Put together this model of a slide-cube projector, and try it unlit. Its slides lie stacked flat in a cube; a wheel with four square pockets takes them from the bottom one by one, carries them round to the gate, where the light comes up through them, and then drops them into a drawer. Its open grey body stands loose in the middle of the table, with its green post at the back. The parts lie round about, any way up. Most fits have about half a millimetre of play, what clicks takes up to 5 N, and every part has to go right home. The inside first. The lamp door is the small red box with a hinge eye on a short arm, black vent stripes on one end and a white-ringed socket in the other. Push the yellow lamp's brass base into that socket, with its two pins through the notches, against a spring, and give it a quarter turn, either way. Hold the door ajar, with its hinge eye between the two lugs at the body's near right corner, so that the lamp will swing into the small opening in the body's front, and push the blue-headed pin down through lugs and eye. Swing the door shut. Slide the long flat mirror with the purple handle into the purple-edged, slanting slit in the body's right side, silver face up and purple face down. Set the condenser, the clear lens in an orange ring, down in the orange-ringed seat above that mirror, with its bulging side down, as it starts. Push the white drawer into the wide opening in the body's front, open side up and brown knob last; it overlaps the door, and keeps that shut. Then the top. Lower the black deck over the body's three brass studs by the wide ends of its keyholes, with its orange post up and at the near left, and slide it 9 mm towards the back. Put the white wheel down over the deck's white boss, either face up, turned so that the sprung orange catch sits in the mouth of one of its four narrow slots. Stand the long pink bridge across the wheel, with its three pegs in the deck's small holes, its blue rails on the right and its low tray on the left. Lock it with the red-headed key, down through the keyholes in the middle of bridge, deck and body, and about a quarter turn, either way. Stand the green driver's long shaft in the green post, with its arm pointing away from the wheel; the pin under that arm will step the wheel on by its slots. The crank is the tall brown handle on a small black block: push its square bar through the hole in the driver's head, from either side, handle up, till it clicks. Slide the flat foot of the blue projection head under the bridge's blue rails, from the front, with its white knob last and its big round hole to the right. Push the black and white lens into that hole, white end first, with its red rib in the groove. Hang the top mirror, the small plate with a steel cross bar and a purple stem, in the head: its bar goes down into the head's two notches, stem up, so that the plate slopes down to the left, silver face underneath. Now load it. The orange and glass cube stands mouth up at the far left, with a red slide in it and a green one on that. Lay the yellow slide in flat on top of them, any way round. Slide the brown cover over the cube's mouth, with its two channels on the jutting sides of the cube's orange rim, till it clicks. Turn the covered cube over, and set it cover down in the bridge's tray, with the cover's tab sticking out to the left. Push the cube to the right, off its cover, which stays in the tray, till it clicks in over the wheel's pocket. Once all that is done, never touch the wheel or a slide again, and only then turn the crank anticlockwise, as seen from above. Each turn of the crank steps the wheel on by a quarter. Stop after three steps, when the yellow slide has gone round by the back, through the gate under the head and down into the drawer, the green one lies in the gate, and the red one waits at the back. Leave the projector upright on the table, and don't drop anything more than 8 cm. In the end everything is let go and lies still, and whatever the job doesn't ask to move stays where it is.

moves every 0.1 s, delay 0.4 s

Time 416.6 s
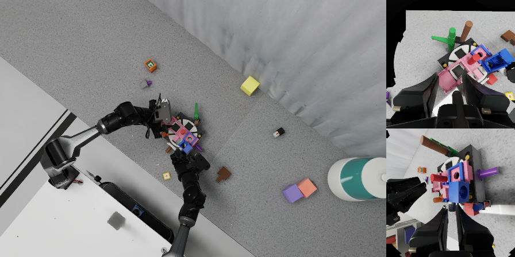C581 R492855286477564573549572452013 L484848315555583510517500401045

R499500503
R501500503499498498490
R502500503499495498490
R502501502499493498490
R501501501500491498490
R501501501500491498490
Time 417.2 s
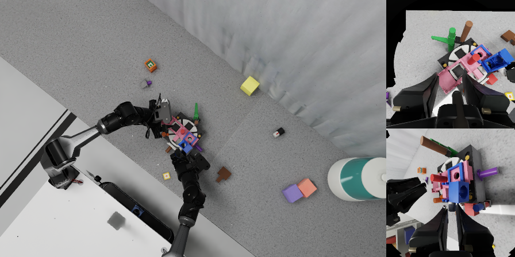C581 R492855286478564573549572451013 L484848315555583510517500401045

R501500500500491499490
R500500501500494500490
R500500501499496500490
R500500501
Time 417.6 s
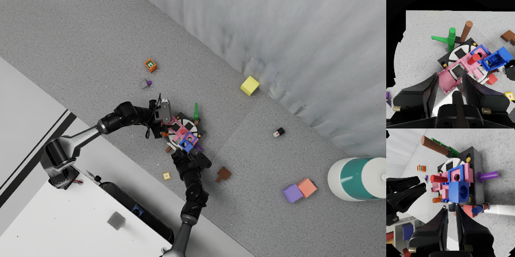C581 R493855287474565571554571455013 L484848315555583510517500401045

R501499501
hold
hold
hold
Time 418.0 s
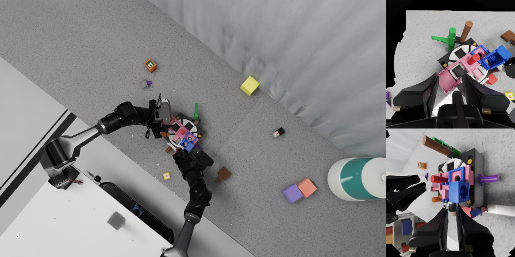C581 R494855287471565570555571457013 L484848315555583510517500401045

hold
hold
hold
hold
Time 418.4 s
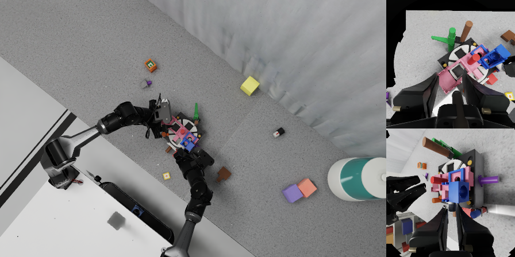C581 R495855287471565570555571457013 L484848315555583510517500401045

hold
R501500503
R504499506
R507499508500500501490
